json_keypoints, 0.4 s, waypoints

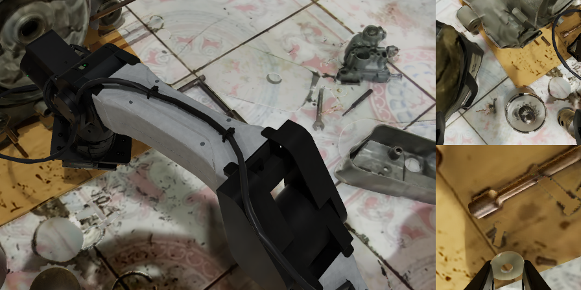R 378 117 25, 15 18 -97, 1 -98 -18, 24. L 275 316 299, 44 -4 -90, -2 -100 3, 98. Camera -9 -5 714, 51 -8 -85, -4 -100 7
{"right": {"points": [359.3, 94.4, 141.7, 377.3, 137.9, 29.2, 377.8, 95.2, 21.2]}, "left": {"points": [222.9, 319.9, 407.4, 274.2, 256.6, 301.3, 276.2, 374.7, 297.7]}}

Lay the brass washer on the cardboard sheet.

{"right": {"points": [360.7, 97.2, 141.9, 381.7, 140.2, 30.1, 382.3, 101.0, 22.3]}, "left": {"points": [222.9, 319.9, 407.5, 274.2, 256.6, 301.4, 276.3, 374.7, 297.8]}}
